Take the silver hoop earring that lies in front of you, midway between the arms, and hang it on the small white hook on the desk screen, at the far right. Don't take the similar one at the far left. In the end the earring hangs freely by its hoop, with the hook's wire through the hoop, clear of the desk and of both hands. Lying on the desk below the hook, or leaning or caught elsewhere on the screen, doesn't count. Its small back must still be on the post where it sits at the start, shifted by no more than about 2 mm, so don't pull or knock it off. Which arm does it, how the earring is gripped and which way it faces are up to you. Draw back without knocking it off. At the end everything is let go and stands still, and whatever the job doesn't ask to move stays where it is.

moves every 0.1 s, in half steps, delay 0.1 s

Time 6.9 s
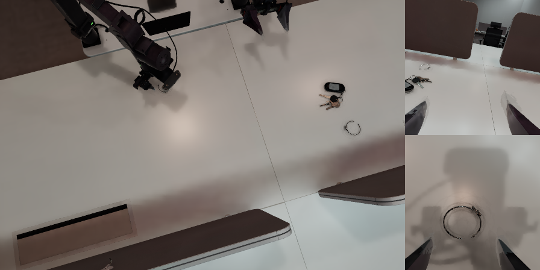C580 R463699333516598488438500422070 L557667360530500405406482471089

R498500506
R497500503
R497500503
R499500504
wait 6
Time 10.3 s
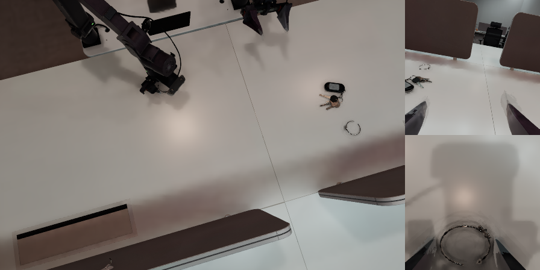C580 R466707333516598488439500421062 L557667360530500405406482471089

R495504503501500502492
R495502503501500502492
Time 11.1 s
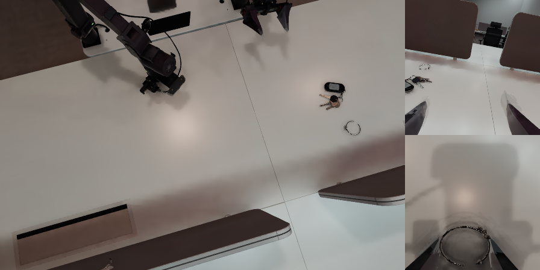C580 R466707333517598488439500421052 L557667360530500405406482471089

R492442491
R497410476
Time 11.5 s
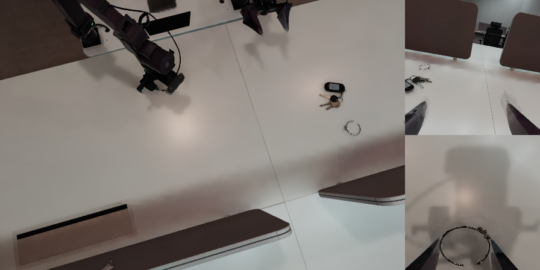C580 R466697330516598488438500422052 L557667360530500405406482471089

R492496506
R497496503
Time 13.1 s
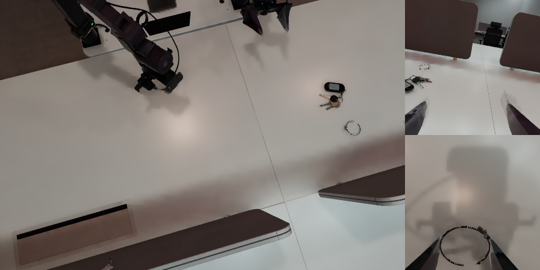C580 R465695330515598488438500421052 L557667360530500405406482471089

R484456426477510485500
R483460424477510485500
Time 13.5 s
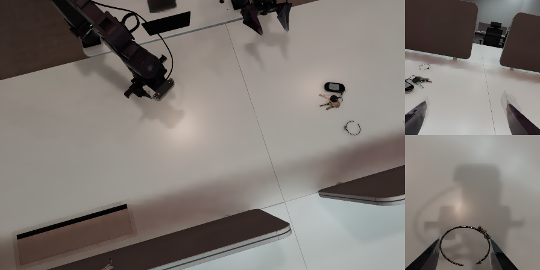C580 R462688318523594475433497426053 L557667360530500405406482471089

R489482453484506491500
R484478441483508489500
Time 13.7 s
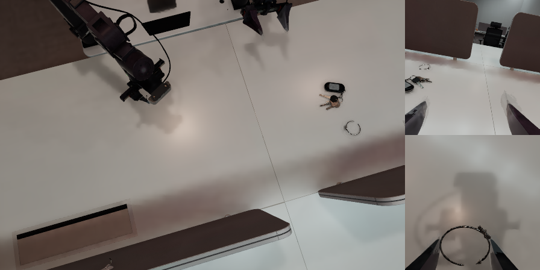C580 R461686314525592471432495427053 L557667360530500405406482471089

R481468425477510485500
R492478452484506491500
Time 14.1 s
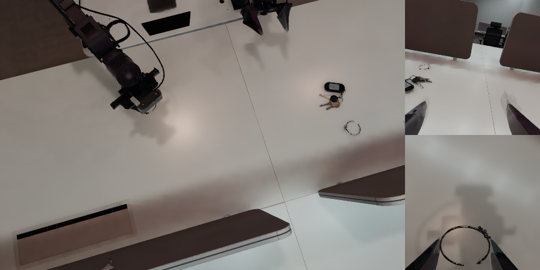C580 R458682304529587460428493431053 L557667360530500405406482471089

R481468423477510485500
R492478450483506489500
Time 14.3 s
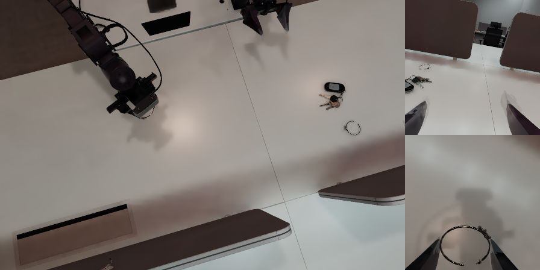C580 R456680298531584455426492434053 L557667360530500405406482471089

R493480452484504489500
R489476440481506488500
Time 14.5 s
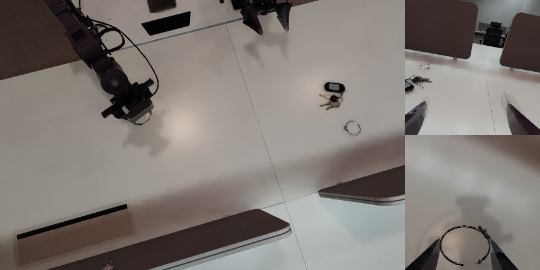C580 R455678293533580450424491435053 L557667360530500405406482471089

R482470421477510485500
R492482450484506489500
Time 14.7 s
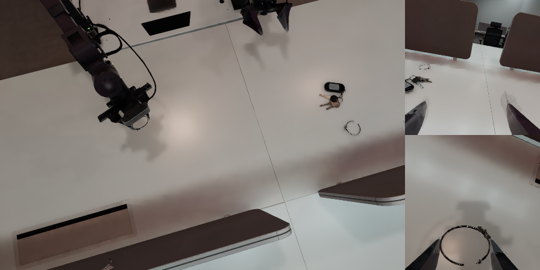C580 R453676288534576445422490438053 L557667360530500405406482471089

R494482450484504489500
R490476436481506488500
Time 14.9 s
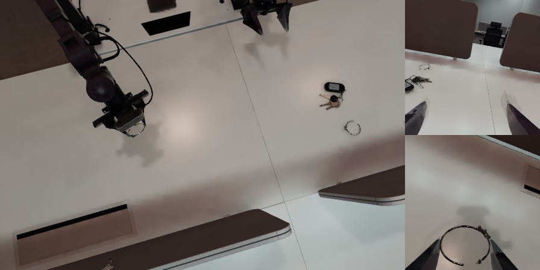C580 R452674283535572441421490440053 L557667360530500405406482471089

R482474421477510485500
R491478447483506489500
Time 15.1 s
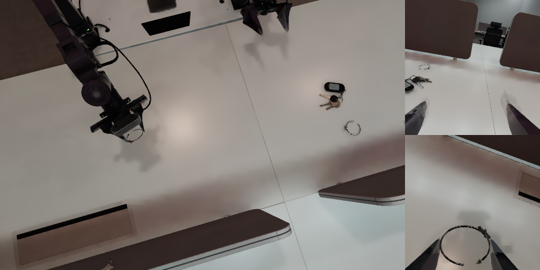C580 R450673277536568436419490443053 L557667360530500405406482471089

R495476446483504489500
R493474433481506488500
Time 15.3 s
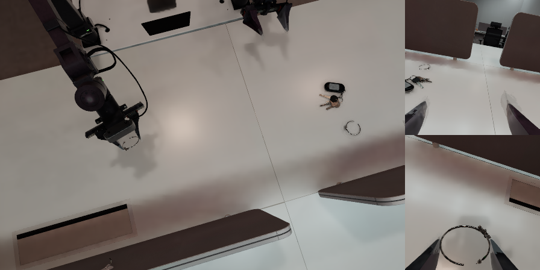C580 R449672273537564433417490445053 L557667360530500405406482471089

R487470419475510484500
R491476447483506489500
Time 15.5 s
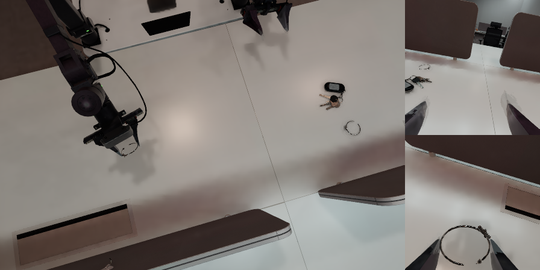C580 R448671266537559429416490447053 L557667360530500405406482471089

R493474448483506489500
R491472433479508485500
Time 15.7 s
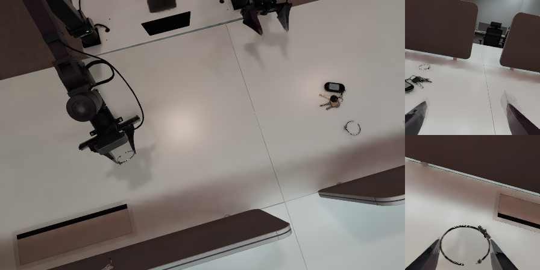C580 R446669262537555425414490450053 L557667360530500405406482471089

R489470419476510482500
R491476447483508489500
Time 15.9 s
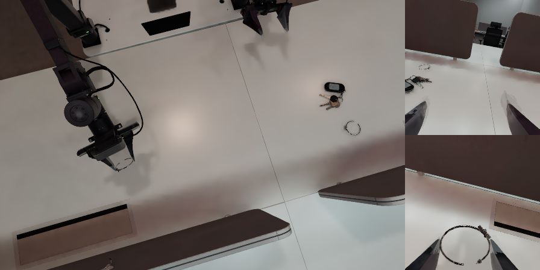C580 R445668255538549421413490452053 L557667360530500405406482471089

R495474448481506488500
R493470433477508485500
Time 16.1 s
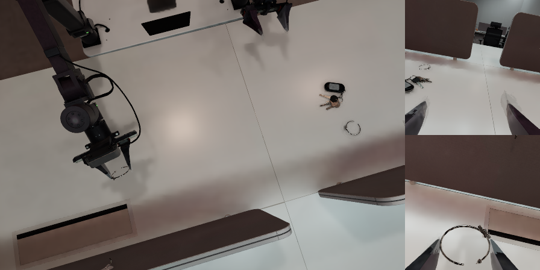C580 R444667251537544418411490455053 L557667360530500405406482471089

R489470419476510482500
R491476447483508487500
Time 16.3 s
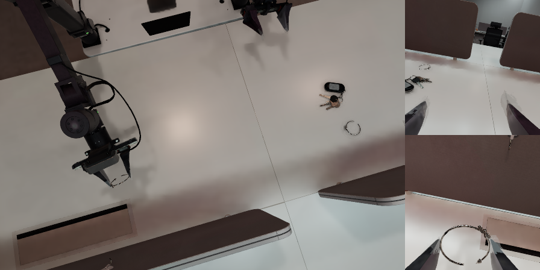C580 R444665244537538415410491457053 L557667360530500405406482471089

R495476448483506489500
R493474433479508485500
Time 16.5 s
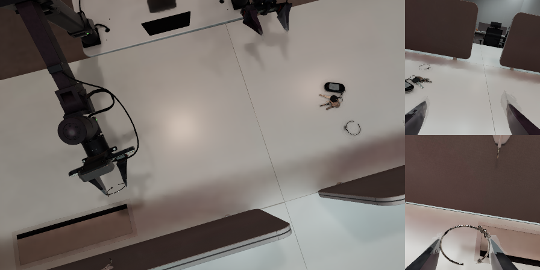C580 R443664239536533413409493460053 L557667360530500405406482471089

R492474421476510482500
R490478449483508489500
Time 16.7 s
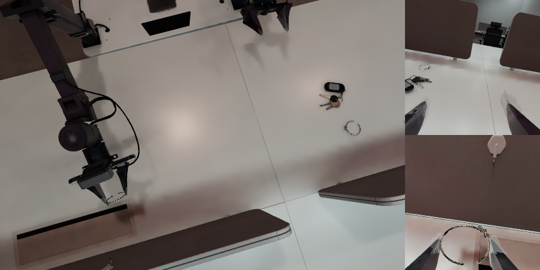C580 R443663233535527410408494462053 L557667360530500405406482471089

R494476450483508489500
R495472434477510485500
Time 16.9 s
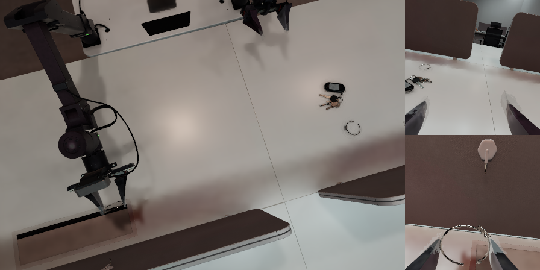C580 R442662228534522408407495464053 L557667360530500405406482471089

R495478427477510485500
R492484450483508489500
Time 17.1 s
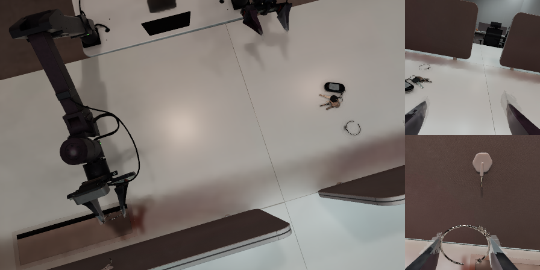C580 R443661222533515407406497466053 L557667360530500405406482471089

R494482458488508492500
R499480460490506493500
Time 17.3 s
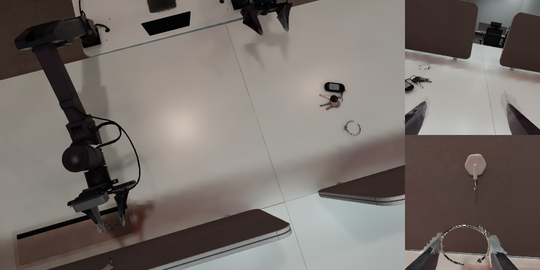C580 R442661217531511406405498468053 L557667360530500405406482471089

R498486464492504493500
R498494470495504494500
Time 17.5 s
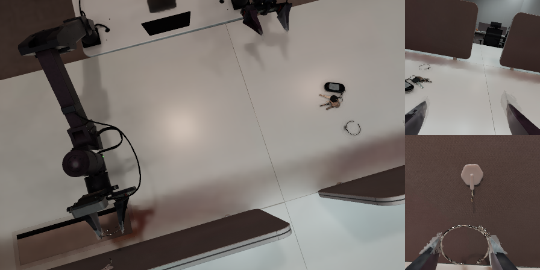C580 R443659213530507405405498470053 L557667360530500405406482471089

R497494474497504497500
R496494478497504497500
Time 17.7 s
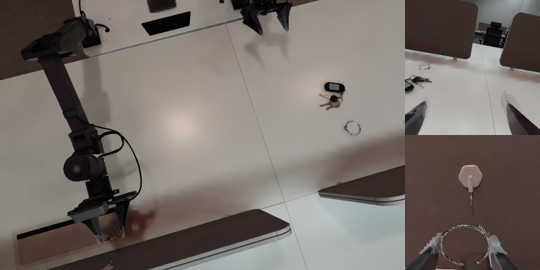C580 R443660211530507405405499470053 L557667360530500405406482471089

R495494482495502496500
R495494482495502496500
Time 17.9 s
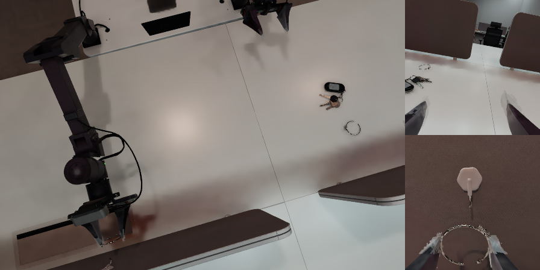C580 R443659209530506405405499470053 L557667360530500405406482471089

R495494482497504497500
R497492482497504497500
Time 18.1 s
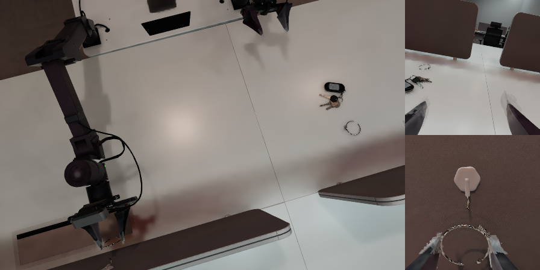C580 R443660207529505405404499471053 L557667360530500405406482471089

R495494488
R495496494
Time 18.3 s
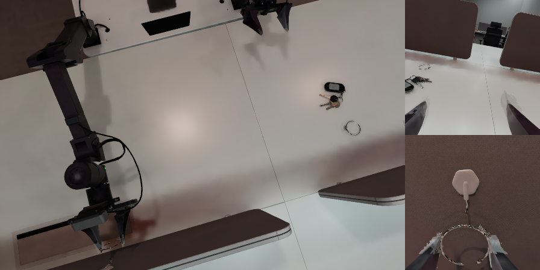C580 R443659206529505404404499471053 L557667360530500405406482471089

R495496496
R495494496
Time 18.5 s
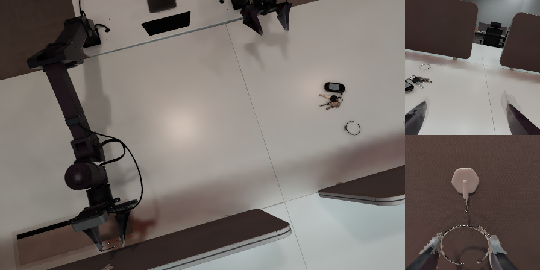C580 R443660206529505404404499471053 L557667360530500405406482471089

R495494496
R495492496
R495494496
R496496499
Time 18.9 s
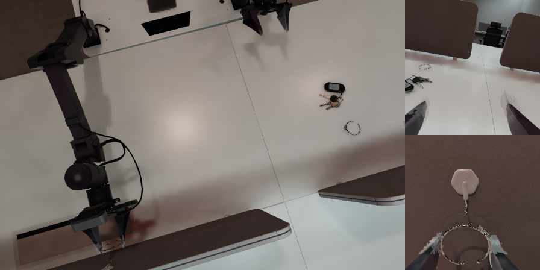C580 R443659206529505404404499471053 L557667360530500405406482471089

R496496499
R496496499
R496496499
R496496499
R496496499
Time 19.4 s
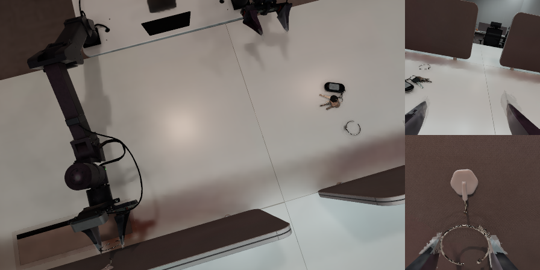C580 R443659206528504404404500472053 L557667360530500405406482471089

hold
hold
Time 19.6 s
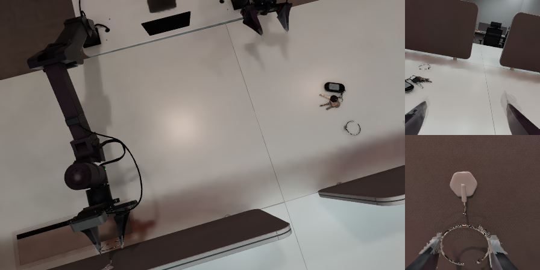C580 R443659206528504404404500472053 L557667360530500405406482471089

hold
hold
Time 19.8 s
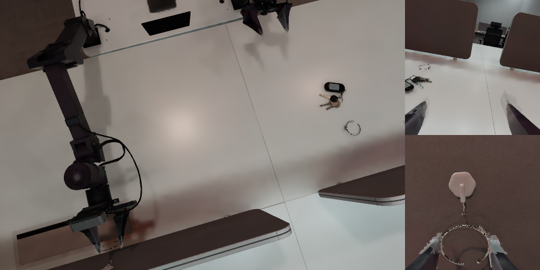C580 R443659206528504404404500472053 L557667360530500405406482471089

hold
R506492487
R511486478
R510492482
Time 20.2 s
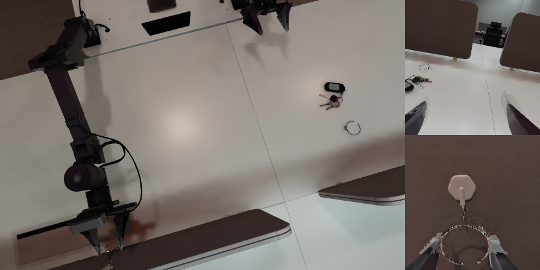C580 R443657204528503404404500472053 L557667360530500405406482471089

R509498484
R507500483
